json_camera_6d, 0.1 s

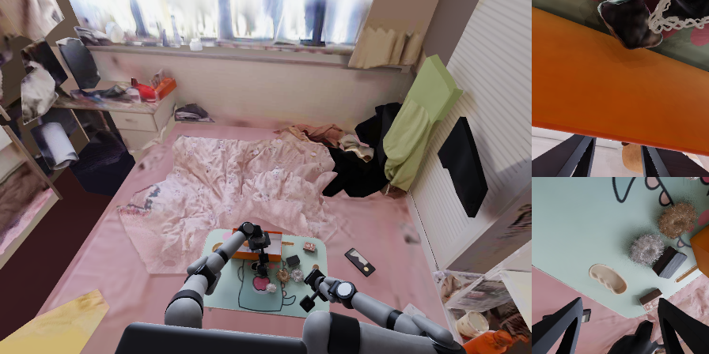R 195 435 1074, -15 36 92, -72 -68 15, 60. L -45 342 1305, -14 56 82, -96 14 -26, 35. Camera 1197, 2 -71 -71
{"right": {"position": [0.195, 0.435, 1.074], "rotation": [-0.680, 0.639, -0.358, -0.717, -0.681, 0.148], "gripper": 0.060}, "left": {"position": [-0.045, 0.342, 1.305], "rotation": [0.255, 0.818, -0.515, -0.957, 0.136, -0.258], "gripper": 0.035}}

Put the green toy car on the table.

{"right": {"position": [0.198, 0.433, 1.074], "rotation": [-0.684, 0.631, -0.365, -0.713, -0.684, 0.154], "gripper": 0.062}, "left": {"position": [-0.045, 0.345, 1.305], "rotation": [0.249, 0.816, -0.522, -0.958, 0.129, -0.256], "gripper": 0.024}}
